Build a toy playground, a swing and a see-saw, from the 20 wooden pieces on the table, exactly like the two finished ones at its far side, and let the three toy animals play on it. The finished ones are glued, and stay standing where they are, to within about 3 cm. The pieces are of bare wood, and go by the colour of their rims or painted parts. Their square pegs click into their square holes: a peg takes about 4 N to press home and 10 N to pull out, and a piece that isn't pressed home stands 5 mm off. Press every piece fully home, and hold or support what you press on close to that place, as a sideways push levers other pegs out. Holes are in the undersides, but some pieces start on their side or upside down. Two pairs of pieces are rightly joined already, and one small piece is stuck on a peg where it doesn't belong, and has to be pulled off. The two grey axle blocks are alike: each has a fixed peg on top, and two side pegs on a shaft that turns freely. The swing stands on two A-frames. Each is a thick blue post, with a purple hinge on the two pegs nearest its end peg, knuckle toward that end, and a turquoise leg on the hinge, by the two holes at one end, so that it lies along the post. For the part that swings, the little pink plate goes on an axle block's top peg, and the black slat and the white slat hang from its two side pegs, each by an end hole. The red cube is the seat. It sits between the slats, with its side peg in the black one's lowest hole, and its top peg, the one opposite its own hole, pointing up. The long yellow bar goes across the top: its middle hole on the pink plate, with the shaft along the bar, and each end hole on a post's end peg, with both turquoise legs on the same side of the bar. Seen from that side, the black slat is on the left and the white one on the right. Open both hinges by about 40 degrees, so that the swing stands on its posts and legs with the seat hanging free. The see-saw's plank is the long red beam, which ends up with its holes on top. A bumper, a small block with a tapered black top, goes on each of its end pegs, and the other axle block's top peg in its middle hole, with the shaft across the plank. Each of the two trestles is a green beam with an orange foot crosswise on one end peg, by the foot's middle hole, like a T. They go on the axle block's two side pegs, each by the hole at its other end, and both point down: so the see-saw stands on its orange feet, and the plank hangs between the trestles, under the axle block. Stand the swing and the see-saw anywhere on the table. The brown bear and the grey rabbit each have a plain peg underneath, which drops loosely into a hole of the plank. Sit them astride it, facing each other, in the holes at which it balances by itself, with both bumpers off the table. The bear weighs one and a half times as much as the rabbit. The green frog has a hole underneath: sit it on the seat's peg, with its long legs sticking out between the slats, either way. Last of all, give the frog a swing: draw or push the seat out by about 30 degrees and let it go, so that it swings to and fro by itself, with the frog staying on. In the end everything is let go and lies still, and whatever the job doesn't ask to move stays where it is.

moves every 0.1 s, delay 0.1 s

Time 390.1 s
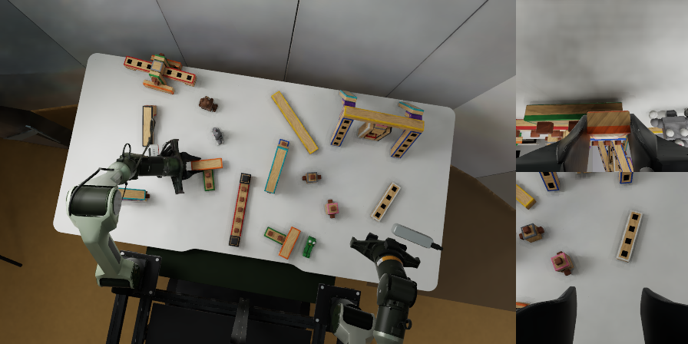C584 R577766238513589544595501470046 L454820288571570509488500599031

hold
hold
hold
R497508507501499502500 L501501500500500501516
R495516514502498504500 L500501500500500501516
R494526522503499506500 L500500500500500501514
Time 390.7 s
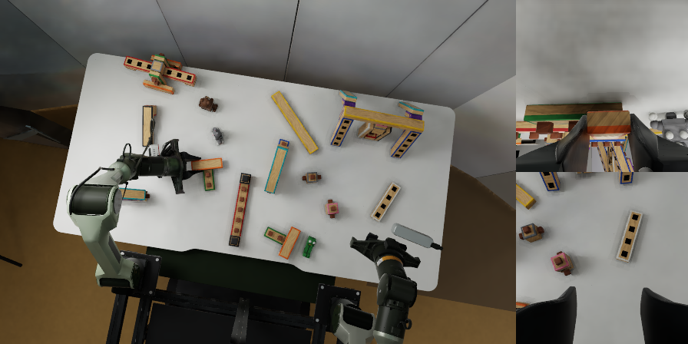C584 R577767239512589545595501470046 L454820289571570509487500599038

R494533527504500508500
R496524521504500506500
R499524521504502505500 L492490498
R502528523504503505500 L483481496501501500500
R502522518503503504500 L485482496
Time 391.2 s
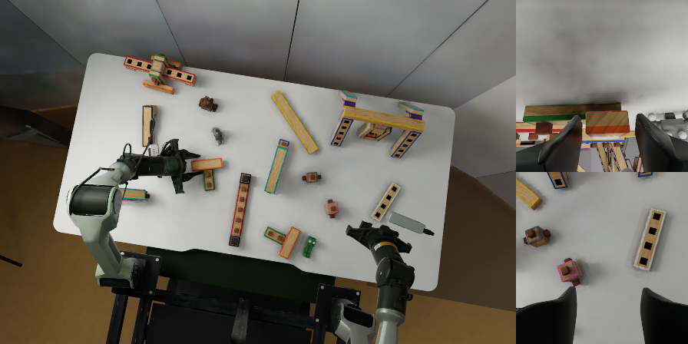C584 R575778247504589546595510471046 L453819289570570510487499599046

R507524519503504503500 L487477486504508502500
R510527520503506502500 L489472477507513503500
R509523516502505501500 L493476479505511502500
R513524516502507500500 L494479478506513503500
R518526517502508499500 L495480477508515505500
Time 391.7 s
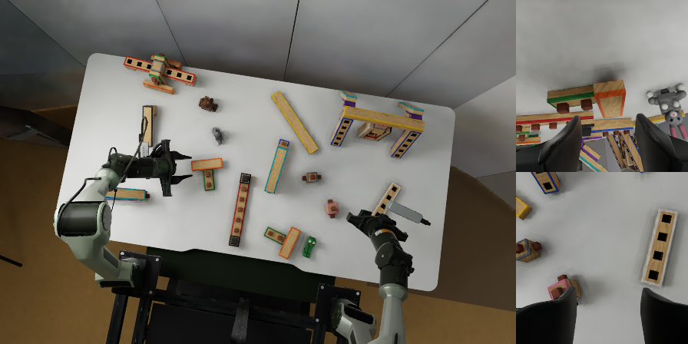C584 R578790254503588547593514466046 L447810286568573509499489599046

R515521514502507499500 L496484480507513504500
R519522513502508497500 L496484479508514505500
R523525514501509496500 L495483478510516505500
R519520511501507496500 L496486481508513504500
R523519511502508495500 L495486482509514505500
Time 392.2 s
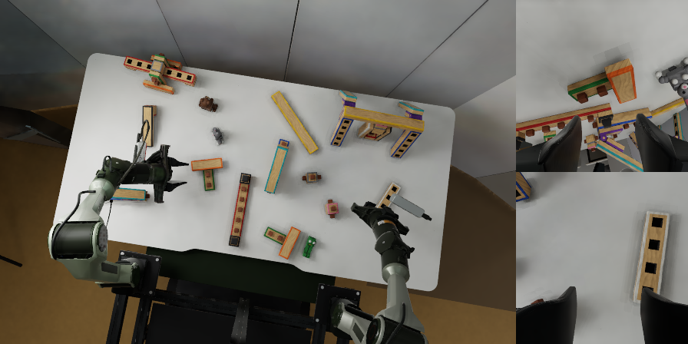C584 R584799258509589546590512459046 L445804281564576508515477596046

R528520514502509494500 L493485481510516506500
R524515512502508495500 L494488484508513505500
R527516511502508493500 L493487484509514506500
R530519510501509492500 L492486484510515507500
R525514508501507493500 L494489486508512506500
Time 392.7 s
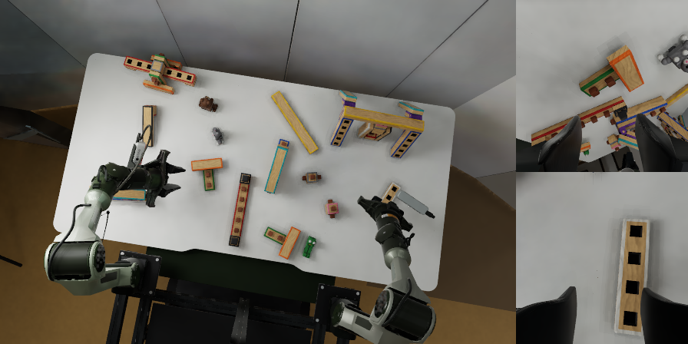C584 R592808262519588544587506451046 L442798277559580509533466588046

R522514509501506494500 L492488486509513507500
R521516510501505495500 L490487486510514508500
R516512508501504496500 L488484487513517511500
R510505505502503497500 L486484487514517512500
R505499504502502498500 L485485488514517513500
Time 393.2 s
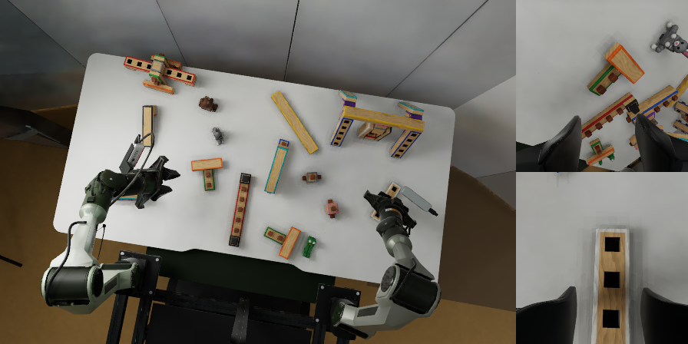C584 R600815264527587541584500445046 L437791275550585514554456572046

R504498503 L484485489514517513500
R503498502 L483485490514517514500
R503498502 L483485490513517515500
R502499502 L482486491513517516500
R501499501 L481485492513517516500
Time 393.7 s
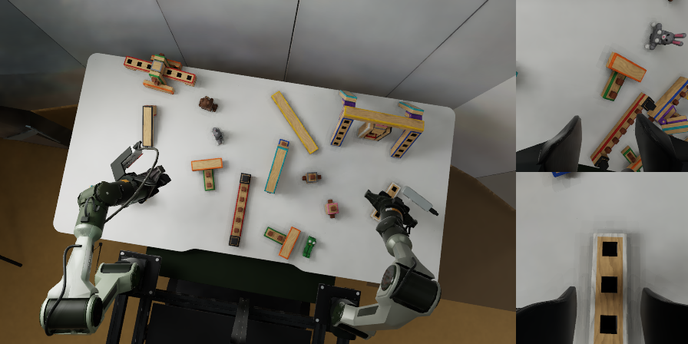C584 R600815265528586542583500445046 L431784274538590523575456549046

L479484493513516517500
L478484494512515517500
L477484495512515518500
L477483495512515519500
L475482496512514520500
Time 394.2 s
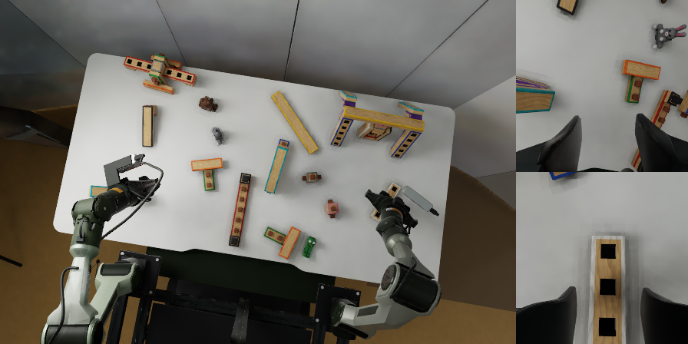C584 R601815265528586542583500444046 L423778272524592532591468525046

L475483496511513520500
L482488497508510514500
L484490496506508513500
L484491496505507512500
L484491495505507512500
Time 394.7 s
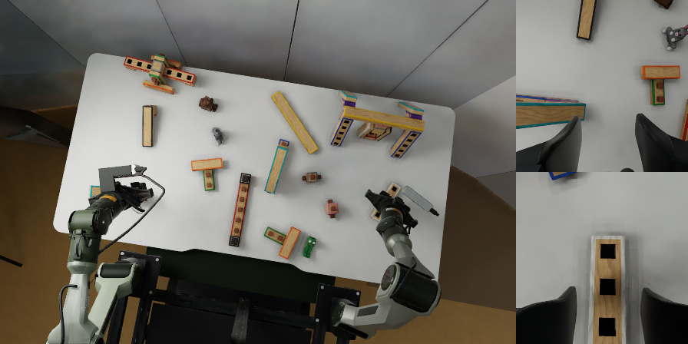C584 R601815265528586542583500444046 L417773271512591539598482511046

L486492496504506511500
L487494496504505510500
L488495496503504509500
L488496495503504509500
L489497495502504508500
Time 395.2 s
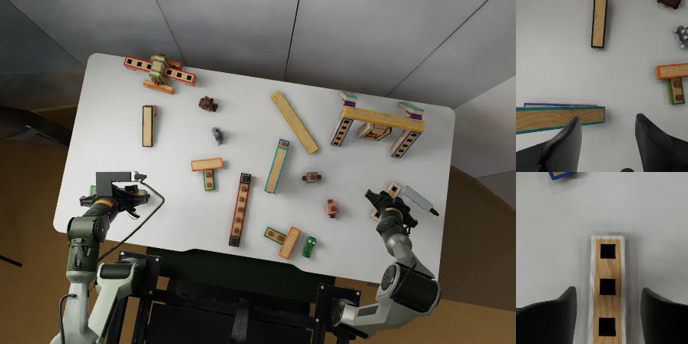C584 R601815265528586542583500444046 L412770270504590544600494503046

L490499494501504507500
L493500495500503505500
L495502495500501504500
L495502496
L495502497
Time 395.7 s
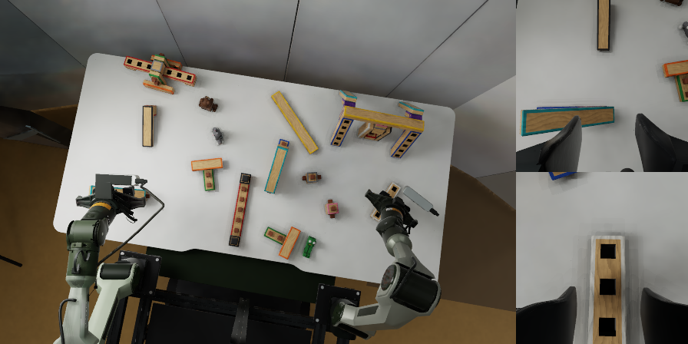C584 R601815265528586542583500444046 L410769270500589546600500498046

L497501497
L497501497
L498501498
L499501498
hold
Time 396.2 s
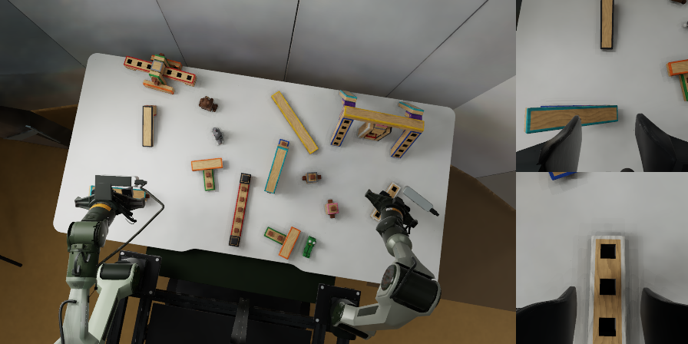C584 R601815265528586542583500444046 L409769269499589546600502499046

hold
hold
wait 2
R502506503
R503510506
R504512507
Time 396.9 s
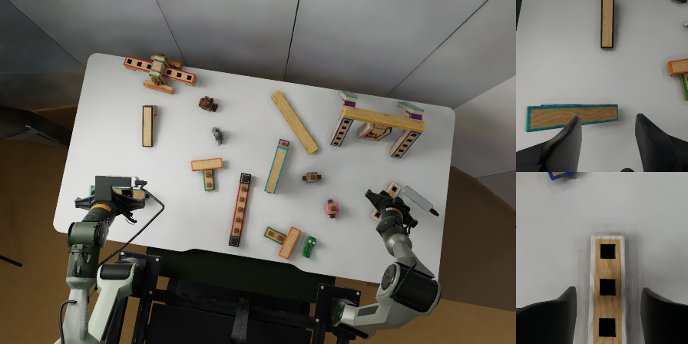C584 R601816265529586542582500443046 L409769269499589546600502499046

R502508506
R502507505
R502508505
R503509506
R503509506
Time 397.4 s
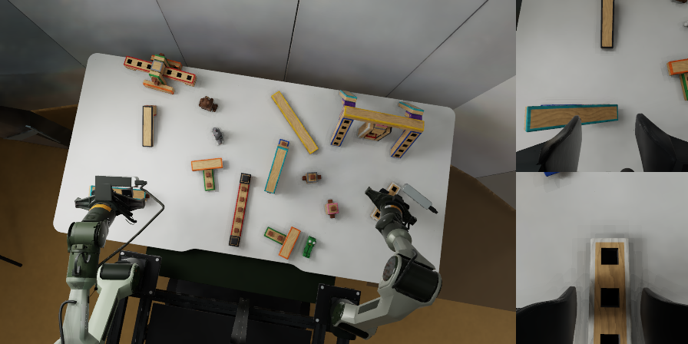C584 R602819267529586542582500443046 L409769269499589546600502499046

R503509505500498499500
R503507504
R502504503
R502502502
R502501501
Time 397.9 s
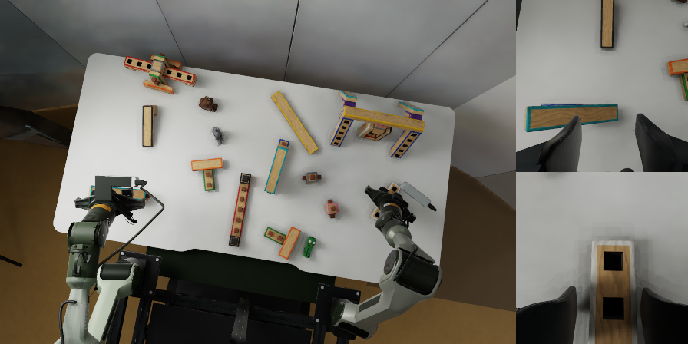C584 R602821268528586542583500444046 L409769269499589546600502499046

R502502500
R502502500
hold
hold
hold
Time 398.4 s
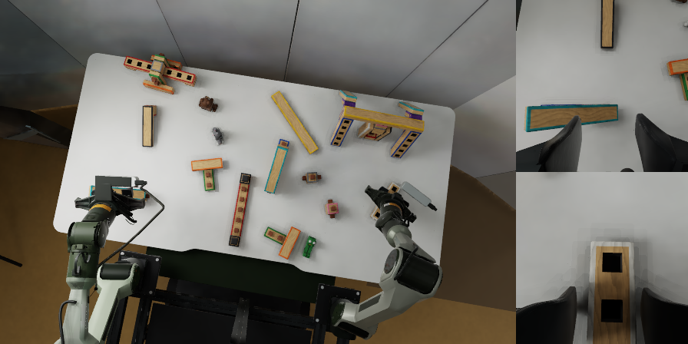C584 R602821269528586542583500445046 L409769269499589546600502499046

hold
hold
R500500500500500500460
R500500500500500500460
R500500500500500500468
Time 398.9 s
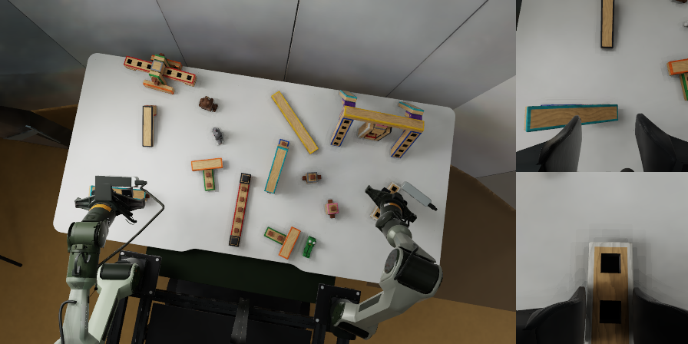C584 R603822269528586542583500445031 L409769269499589546600502499046

R500500500500500500469
R500500500500500500470
R500500500500500500470
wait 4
R499491500 L498497509504502503500
R498483500500501501490 L496494518508505506500
R490473504502502504490 L497489528514508509500
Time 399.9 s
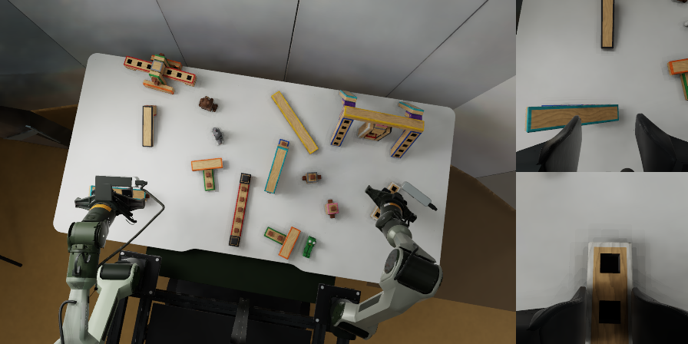C584 R603821269529586542583499445031 L409769269498588547600503498046

R481466507505503508490 L498486535518511511500
R471465511507504512490 L503484536519513512500
R464467513507503515490 L506484536518514512500
R470477510505502513490 L506489526513510509500
R469478509505503514490 L509489524513511508500
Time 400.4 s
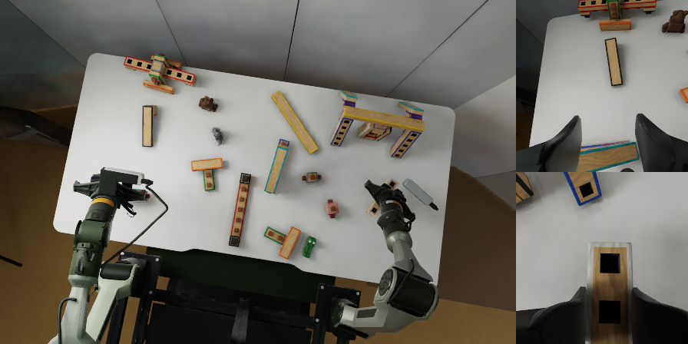C584 R596809272522585547580512441031 L409763281494575566597519486046

R466476510506503514490 L513489524513512508500
R471479509505502512490 L511490521511510506500
R468477510505501513490 L515489520512512506500
R465475510505501515490 L519489520513513506500
R470479508505501513490 L518491517511512505500
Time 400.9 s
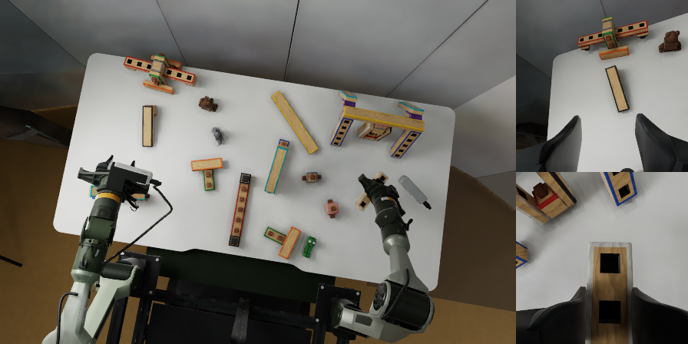C584 R585801276510585552574528439031 L414760289498563577591532475046

R466478508505500514490 L521489516511513505500
R463476508505499515490 L525488516512515504500
R467478507504499513490 L522490513510513504500
R465476506504498514490 L526490512511514505500
R462475505504499516490 L530489510511516504500
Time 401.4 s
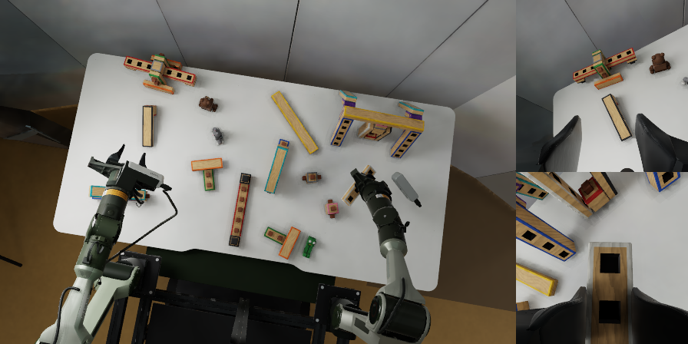C584 R575794279499583556568542440031 L422756294508553584585541466046

R466478504503498514490 L526491508509513503500
R463477504503498515490 L529490506510515502500
R461474504503497516490 L533489505511517502500
R466478502503497514490 L529492504509514503500
R463476501503497515490 L532490501510516502500
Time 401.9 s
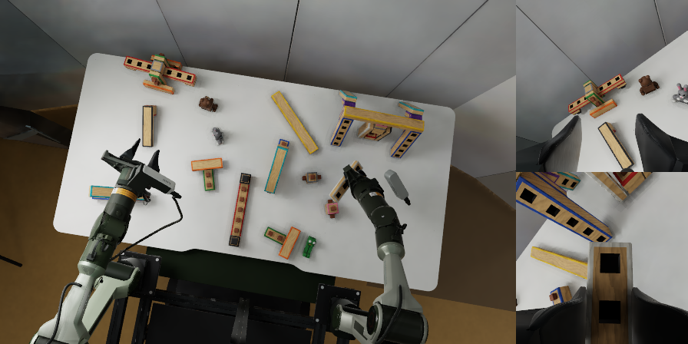C584 R564787281486579560560555441031 L432752296522543588575550457046

R459474500503496517490 L535490499510517502500
R465477500502496514490 L530491499508515501500
R462475498502495515490 L533491496509516501500
R459473497501495516490 L537490493509518500500
R465477497501496514490 L530492494507514499500
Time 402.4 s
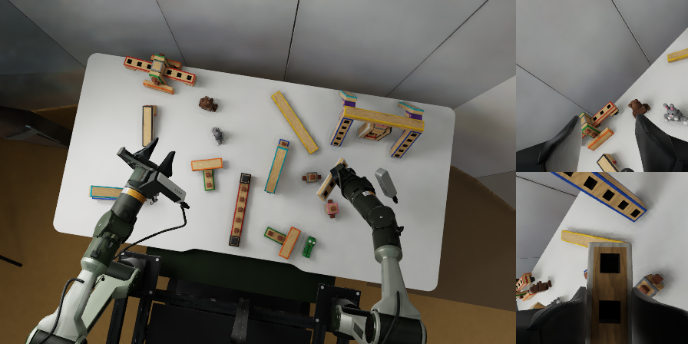C584 R552780282470574561550566444031 L446748294541533585562558448046

R463475495501495515490 L532491491508516499500
R460473493501494517490 L536491487508518500500
R466476494501495514490 L530493489507515499500
R463474492501494515490 L532492485507516499500
R461472491500494517490 L534491482507518498500
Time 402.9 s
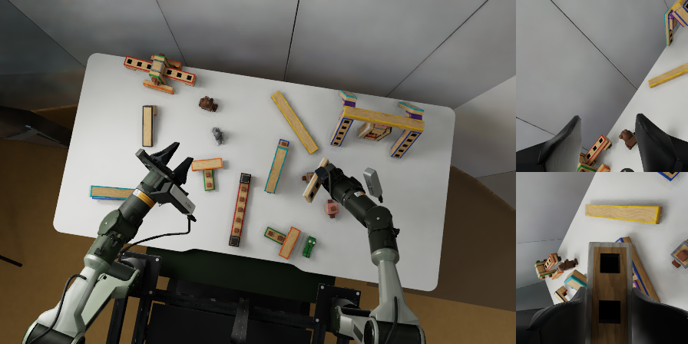C584 R541773280456568559540573445031 L458745290557525578551564442046

R467476492500494514490 L528492485506515499500
R465474490500493515490 L529492481506517498500
R463472488500493516490 L532491478506518498500
R468475489500494514490 L527492481505515497500
R466473487499493515490 L527491477505517497500
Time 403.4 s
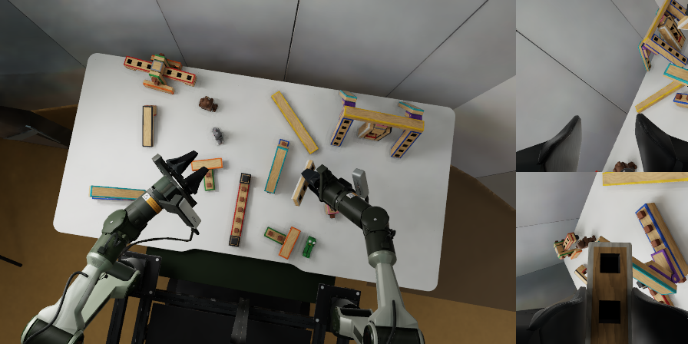C584 R531767278444561556531578446031 L468742283572519566538569439046

R465471485499492516490 L528490474506518497500
R470474486500493514490 L524492477505516498500
R469472484499493515490 L524491474505517497500
R467471482498492516490 L525489470506518497500
R471475484498493514490 L521490475505515497500
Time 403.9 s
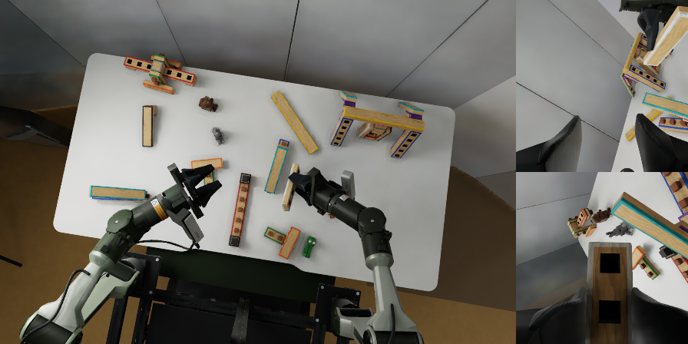C584 R521761275432553551522581445031 L477740273585514551526573437046

R470473482499492515490 L520489472505517496500
R469470480498491516490 L520488468506519496500
R474473482499492514490 L517489473505516497500
R475474481498492514490 L516488471505516497500
R477474482499493513490 L514488473505515496500
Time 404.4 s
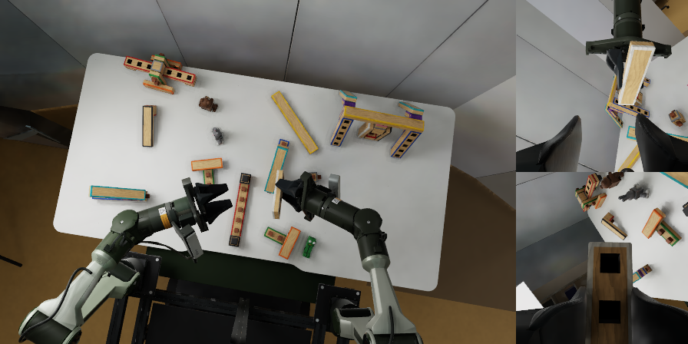C584 R512754270421543543512581443031 L485737260595509530513577437046

R477475481498493513490 L513488472504515496500
R482479484499494511490 L510490480503511497500
R485482485499494509490 L512492487503508497500
R487484486499495508490 L514493492502506497500
R488485486499495507490 L515493494501505497500
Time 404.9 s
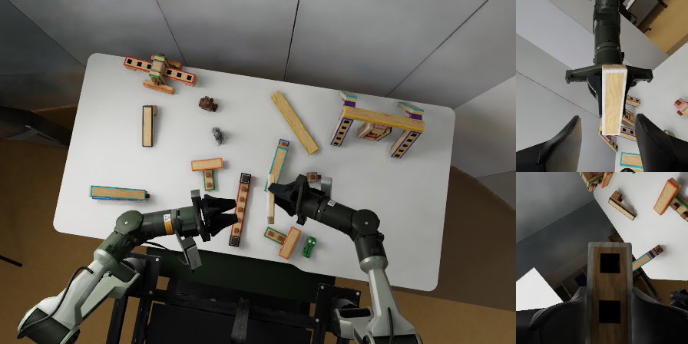C584 R507749267416537539507580441031 L489735252598506517505579439046

R489485487500495507490 L513492497501504497500
R489486488500495507490 L511492498501503497500
R490486488500495507490 L510492499501502497500
R490486488500496506490 L510493500500502497500
R490487488500496506490 L510493501
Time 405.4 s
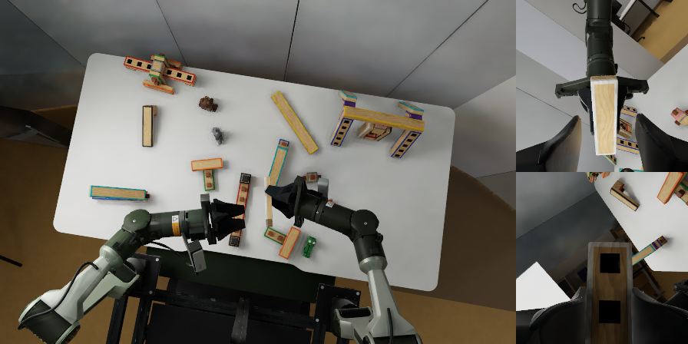C584 R505748265413534537506580440031 L493735249599505510502580440046

R491488489500496506490 L508494502
R493489490500496505490 L505494503
R493490490500496505490 L503495505
R494490491501497504490 L503496506
R494491491501497504490 L502496506
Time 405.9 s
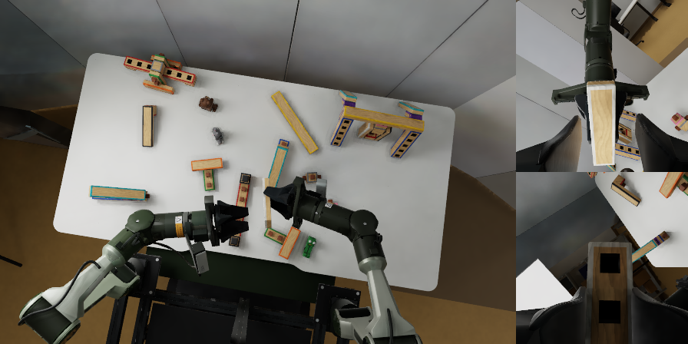C584 R504746265412532536505580440031 L495734248600504509502580440046

R495492492501497503490 L502495506
R497495495 L502496504
R498497497 L501498503
hold
hold
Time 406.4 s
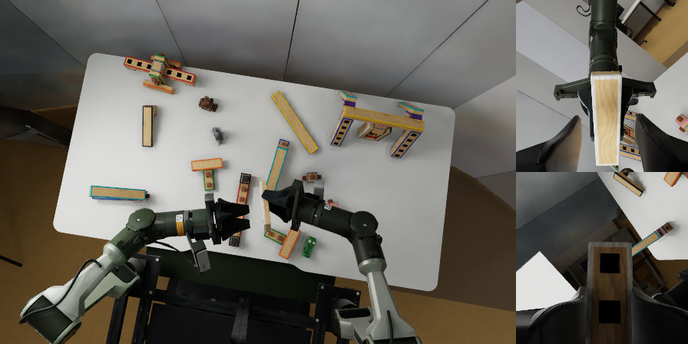C584 R503744263410529533504580440031 L496733249599503510504580440046

hold
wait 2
L506500501
L512500501
L516500502
L515500502
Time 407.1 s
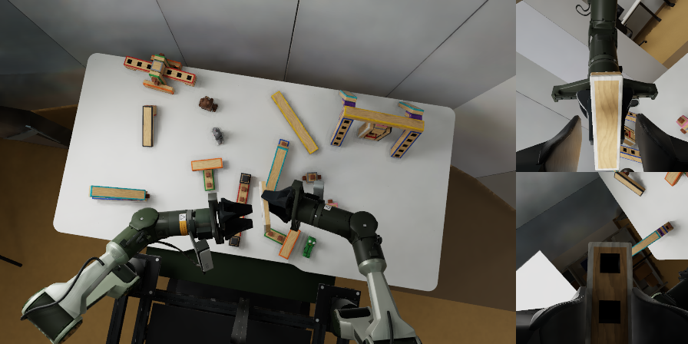C584 R503744262410529533504580440031 L498733249599503510503580440046

L513500502
L508500501
L507501500500501499500
L507501500
L508500500
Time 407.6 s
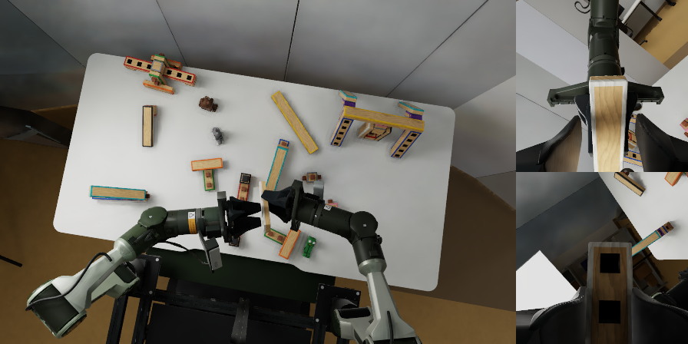C584 R503744262410529533504580440031 L502734250599503510504579439046

L509498498
L507497498
L504498498
hold
hold
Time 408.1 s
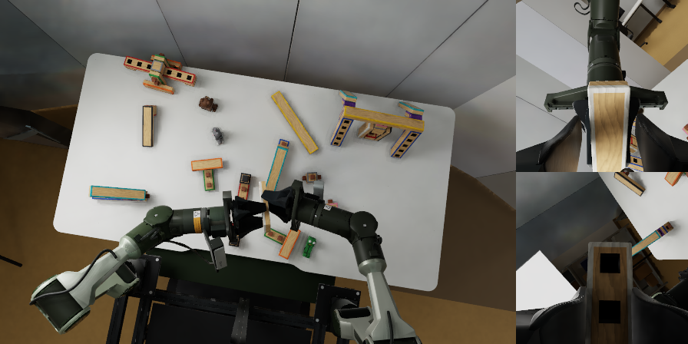C584 R503744262410529533504580440031 L505733250600502509504579439046

hold
L500500500501500500460
L500500500501500500460
L500500500500500500468
L500500500500500500470
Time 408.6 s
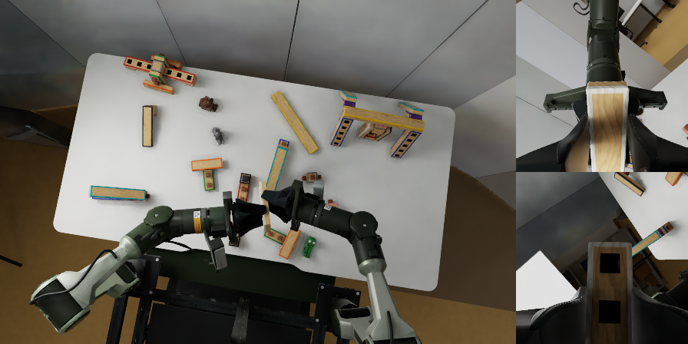C584 R503744262410529533504580440031 L505734250600502509504580440031

L500500500500500500470
L500500500500500500470
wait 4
R500501501500500500516
R500500501500500500516
R500500500500500500514
hold
hold
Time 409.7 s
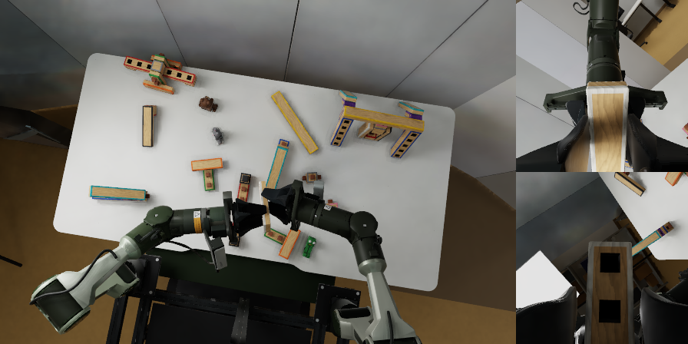C584 R503744262410529533504580440045 L505734250600502509504580440031

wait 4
R508498498
R515496495
R525495490501500498500
R530495485502499495500
R528501484503498490500 L498508512497495502490
R523506485505497487500 L497515525495490505490
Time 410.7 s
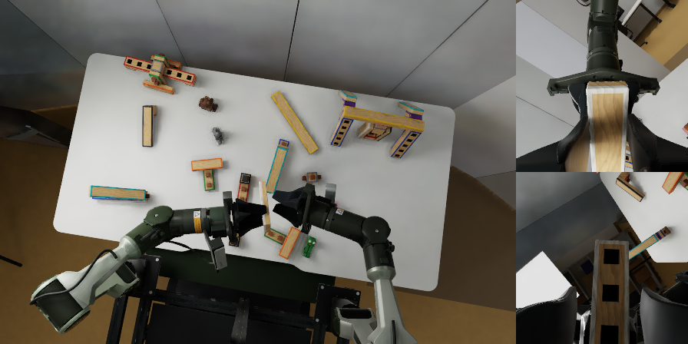C584 R511742260412532535507582443045 L505734250600502510504579439031

R518509488505497486500 L493523535493485507490
R515509491505497486500 L491527540491483508490
R512507493505498488500 L490524535492485507490
R513506495505498488500 L488526533492485508490
R515506497506499488500 L486527533491485508490
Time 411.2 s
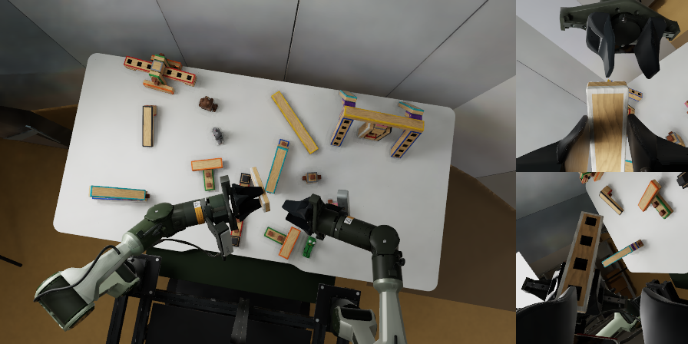C584 R516745256417543534521583448045 L503741263596512526509574434031

R514505499506500489500 L486525529492486507490
R515505500506500488500 L483527530491485507490
R518506501506500486500 L481528531491484508490
R517506502506501488500 L482526526492487507490
R519506503506501487500 L479528526491486508490
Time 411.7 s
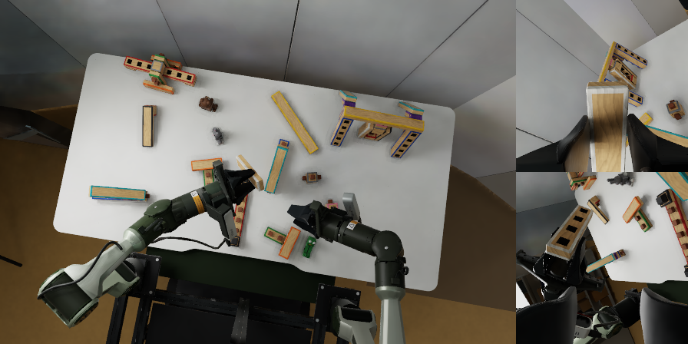C584 R522748254423554535536581454045 L497751276586526544517567428031

R520506503507501486500 L477529526490485508490
R519506503506501487500 L479526522491487507490
R521506503506502487500 L477527521490486507490
R523506503506502486500 L474528521490485508490
R520504503506502488500 L477524518491488507490
